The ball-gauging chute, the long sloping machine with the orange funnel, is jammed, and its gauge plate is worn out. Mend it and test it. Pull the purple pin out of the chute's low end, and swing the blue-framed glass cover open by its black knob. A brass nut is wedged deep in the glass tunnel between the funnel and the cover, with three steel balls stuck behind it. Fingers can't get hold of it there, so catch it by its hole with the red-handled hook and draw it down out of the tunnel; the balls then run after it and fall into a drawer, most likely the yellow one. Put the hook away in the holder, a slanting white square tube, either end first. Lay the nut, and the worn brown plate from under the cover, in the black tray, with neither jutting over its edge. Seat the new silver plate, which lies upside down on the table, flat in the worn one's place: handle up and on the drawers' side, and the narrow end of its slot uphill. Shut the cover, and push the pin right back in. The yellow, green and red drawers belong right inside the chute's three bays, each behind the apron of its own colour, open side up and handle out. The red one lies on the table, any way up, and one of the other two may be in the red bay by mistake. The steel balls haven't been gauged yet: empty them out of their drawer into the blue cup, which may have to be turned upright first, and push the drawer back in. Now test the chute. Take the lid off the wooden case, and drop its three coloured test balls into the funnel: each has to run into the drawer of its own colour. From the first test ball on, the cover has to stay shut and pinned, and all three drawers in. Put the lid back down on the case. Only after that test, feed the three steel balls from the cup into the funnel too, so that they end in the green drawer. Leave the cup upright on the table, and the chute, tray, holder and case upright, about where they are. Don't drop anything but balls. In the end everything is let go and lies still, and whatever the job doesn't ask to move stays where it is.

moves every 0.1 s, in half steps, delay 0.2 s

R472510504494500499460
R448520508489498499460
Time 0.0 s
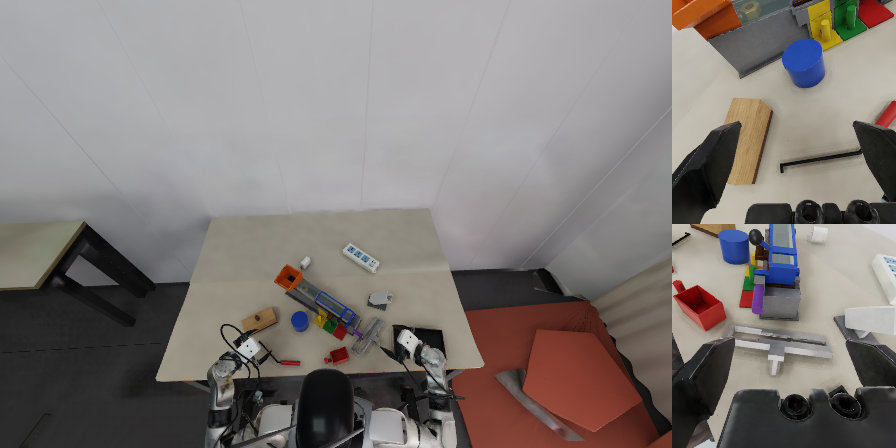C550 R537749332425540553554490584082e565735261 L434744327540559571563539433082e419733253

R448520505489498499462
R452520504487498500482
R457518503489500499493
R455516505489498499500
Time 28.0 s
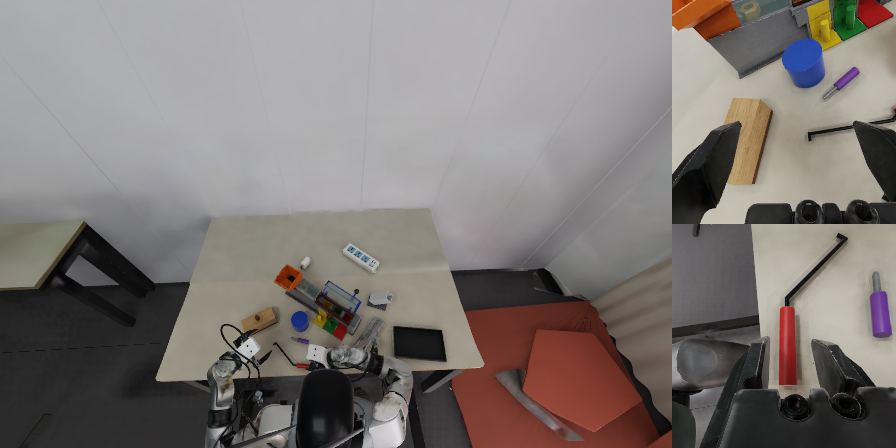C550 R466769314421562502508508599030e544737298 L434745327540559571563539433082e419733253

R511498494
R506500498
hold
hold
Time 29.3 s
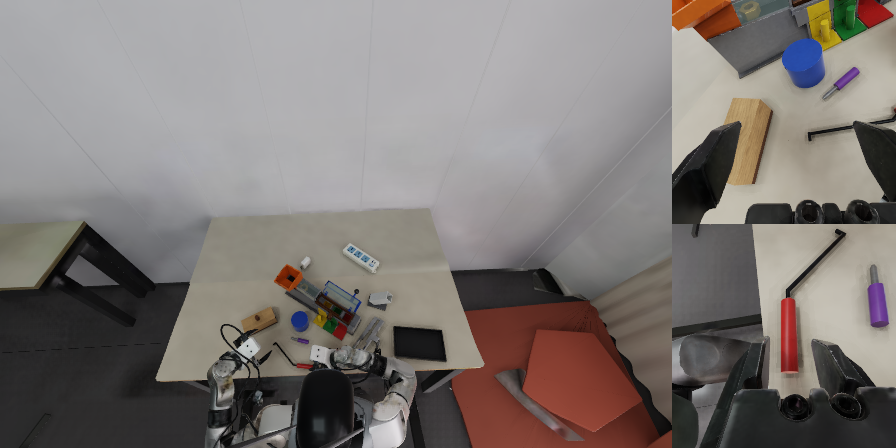C550 R468769313421561502509509599030e545737297 L434745327540559571563539433082e419733253

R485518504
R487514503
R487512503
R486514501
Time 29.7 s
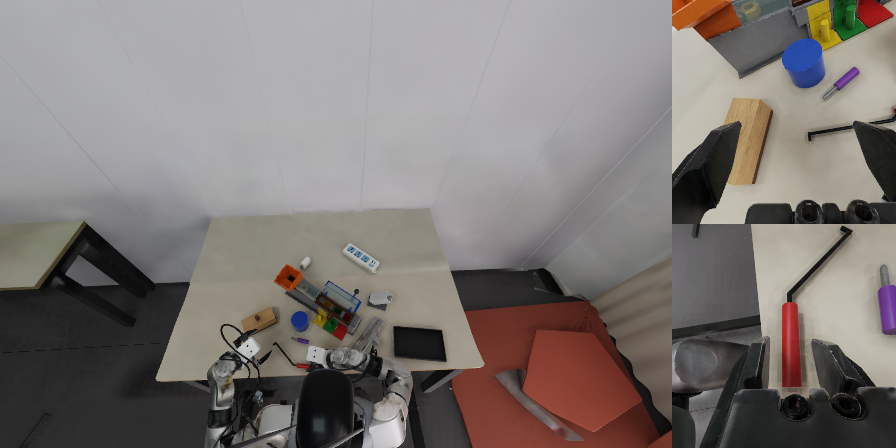C550 R465772313421562502509509599030e543738297 L434745327540559571563539433082e419733253

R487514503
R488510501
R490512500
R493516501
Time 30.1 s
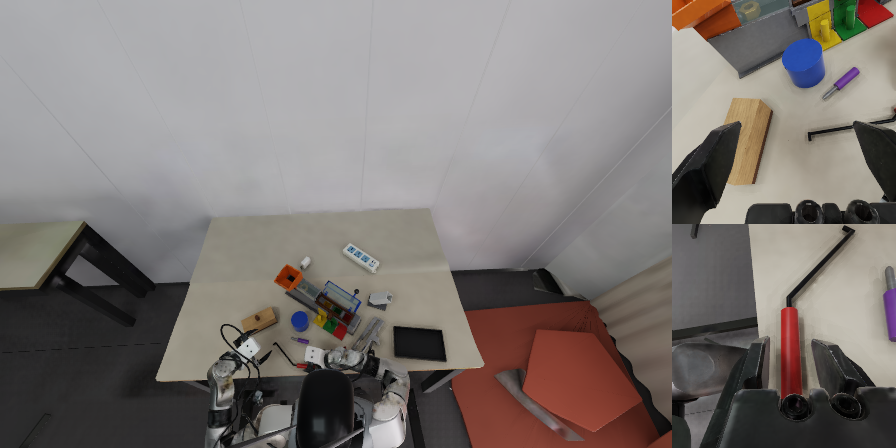C550 R462773313420560502509509599030e541739297 L434745327540559571563539433082e419733253

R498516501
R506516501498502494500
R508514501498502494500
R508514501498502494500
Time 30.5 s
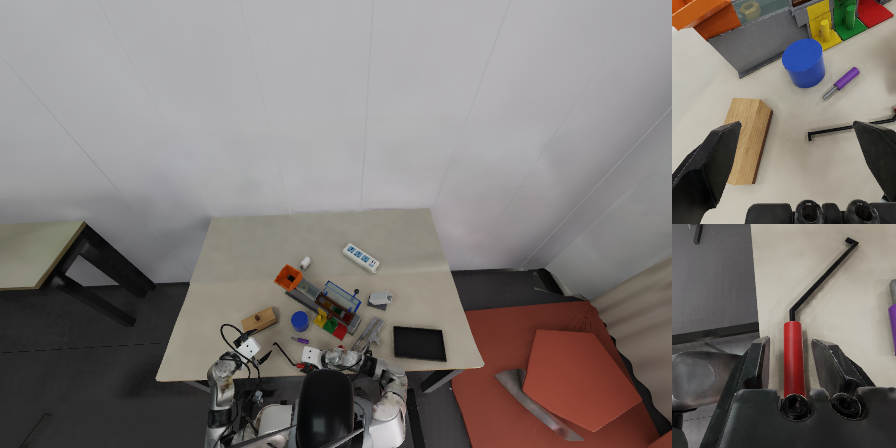C550 R460773313419559502508509599030e539739297 L434745327540559571563539433082e419733253

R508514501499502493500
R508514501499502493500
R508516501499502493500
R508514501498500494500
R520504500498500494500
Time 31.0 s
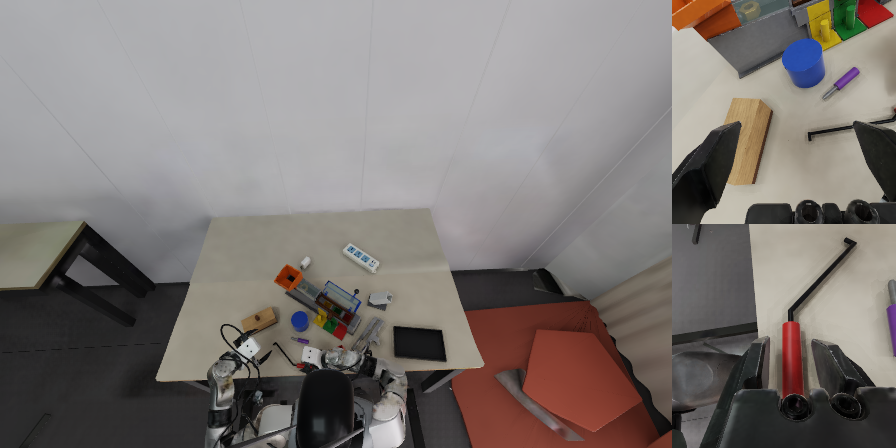C550 R460773313419559502509508599030e539739297 L434745327540559571563539433082e419733253

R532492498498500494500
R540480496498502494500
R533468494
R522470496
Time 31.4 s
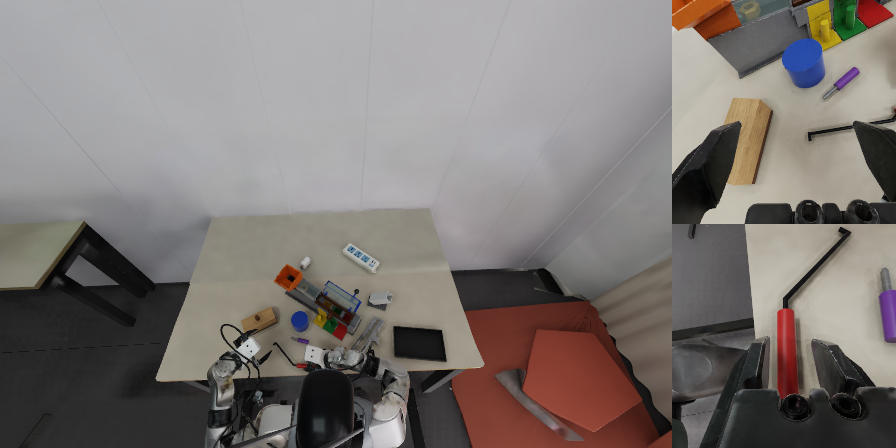C550 R465773314422562503510509599030e542738297 L434745327540559571563539433082e419733253

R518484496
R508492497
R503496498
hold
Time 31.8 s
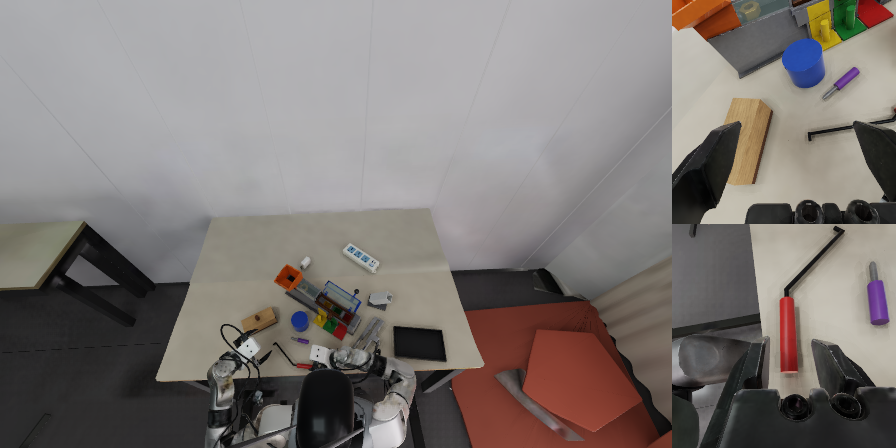C550 R469769313422562503510509599030e546736297 L434745327540559571563539433082e419733253

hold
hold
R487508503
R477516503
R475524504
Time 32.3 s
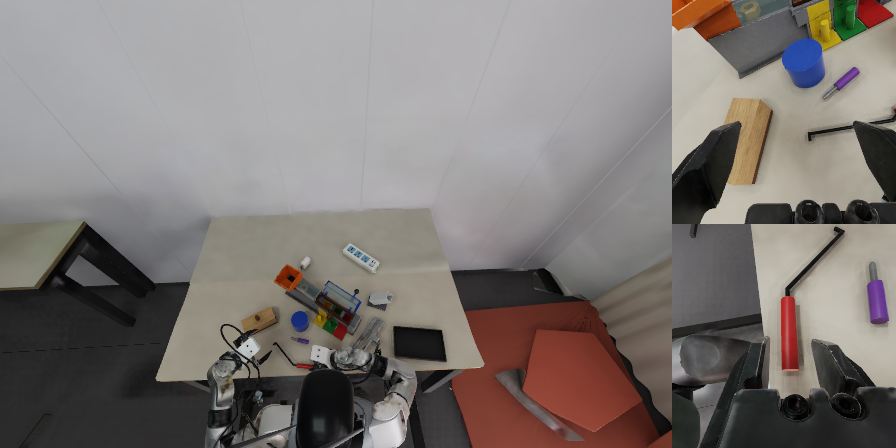C550 R468769313421561502510509599030e545737297 L434745327540559571563539433082e419733253

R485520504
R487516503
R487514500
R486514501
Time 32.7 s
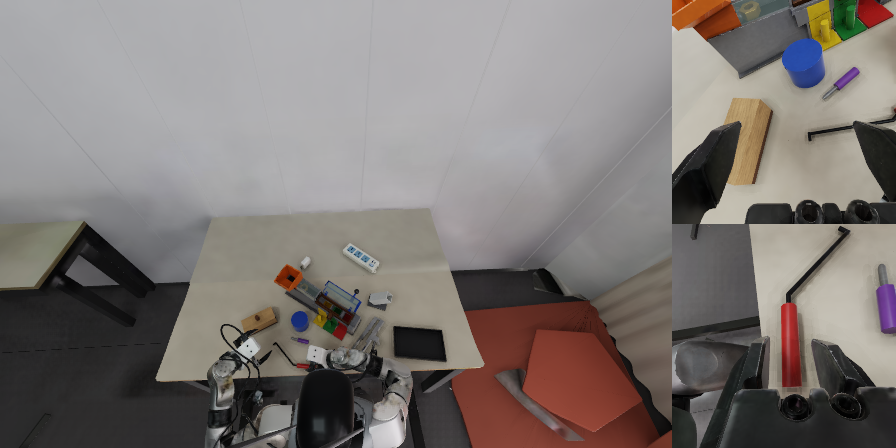C550 R465772313421561502510510599030e542738297 L434745327540559571563539433082e419733253

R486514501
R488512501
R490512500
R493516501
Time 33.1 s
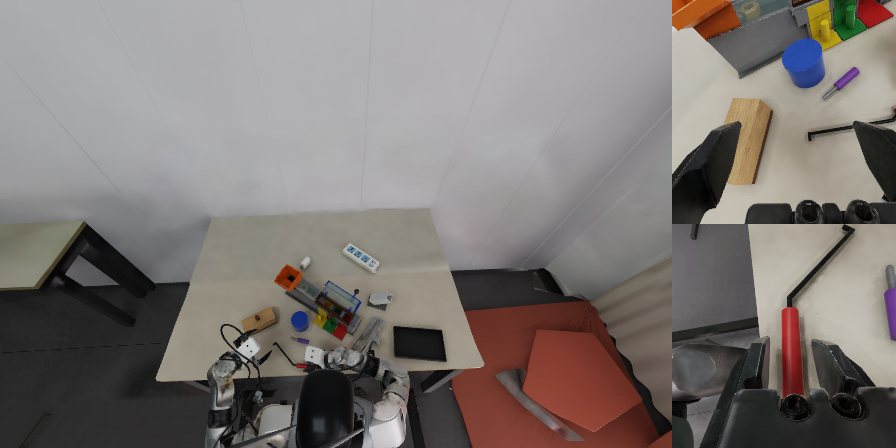C550 R462773313420560502510510599030e540739297 L434745327540559571563539433082e419733253

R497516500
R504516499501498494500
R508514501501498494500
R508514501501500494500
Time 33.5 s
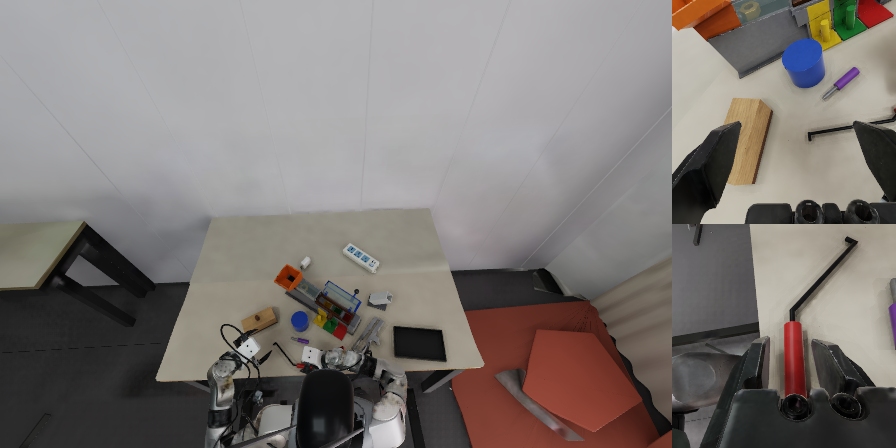C550 R460773313419559502509510599030e539740297 L434745327540559571563539433082e419733253

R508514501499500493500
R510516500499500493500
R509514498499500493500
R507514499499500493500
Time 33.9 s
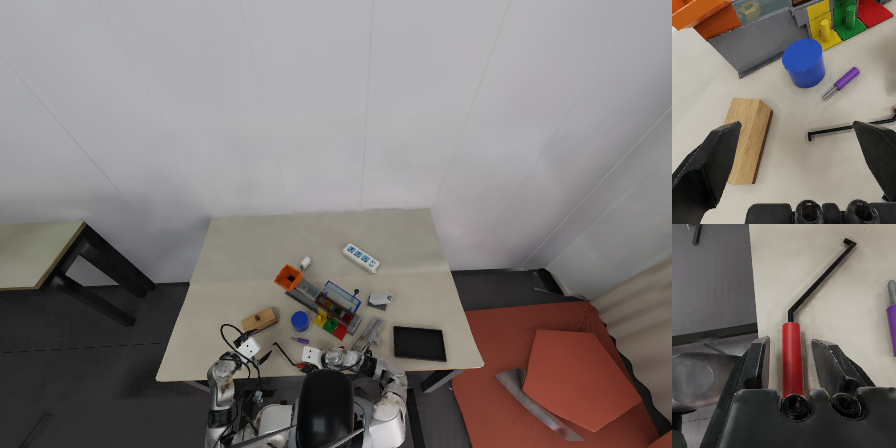C550 R460773314419559502509509599030e539739297 L434745327540559571563539433082e419733253

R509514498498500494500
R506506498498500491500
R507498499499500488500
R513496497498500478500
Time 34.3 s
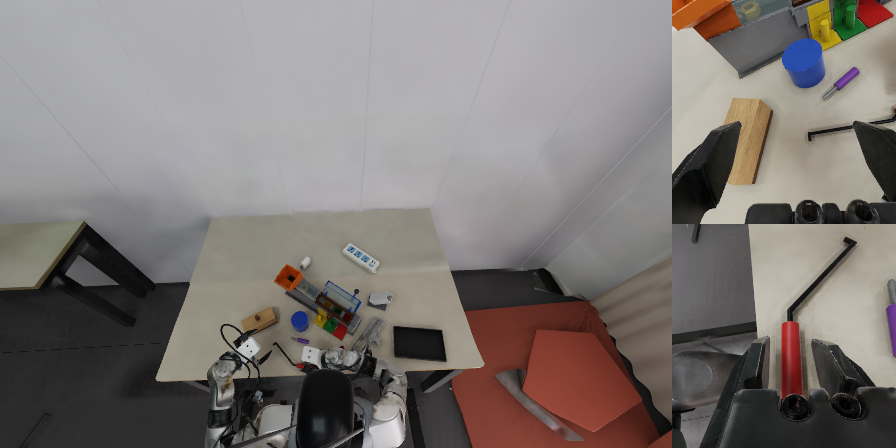C550 R460773314420560502509508599030e538739298 L434745327540559571563539433082e419733253

R513488497496500475500
R510486497497498477500
R509488498496498482500
R503494498498498491500
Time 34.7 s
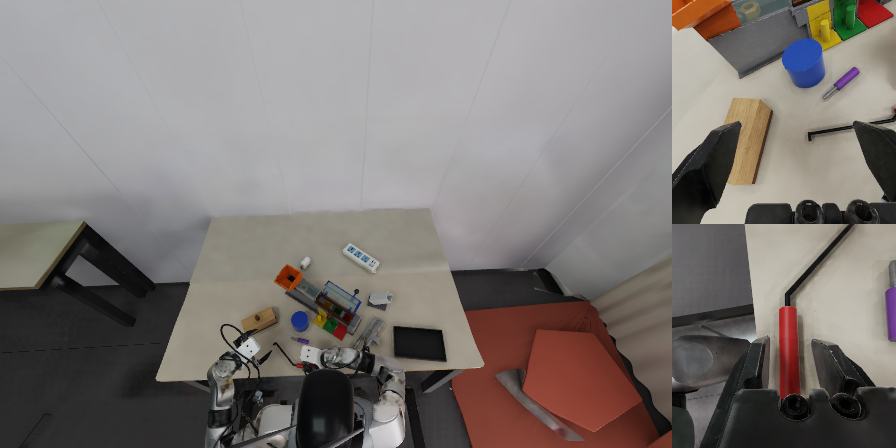C550 R463773314430571501510508599030e537737300 L434745327540559571563539433082e419733253

R499492498
R494494499
R494492502
R494492502
